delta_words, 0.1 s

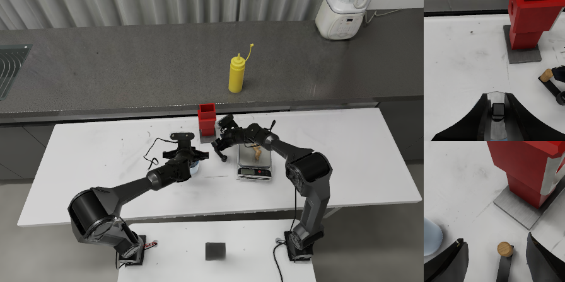R 22 890 553, -58 74 33, 65 18 73, 53. L -94 819 468, 1 71 71, 100 1 -2, 11. Camera 983, -1 85 53, 100 1 0

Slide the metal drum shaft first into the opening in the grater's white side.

R right 8 up 2 near 2 tipnear 6 cw 7 tipleft 4 open 3 L right 1 up 45 tipaway 1 cw 1 close 11
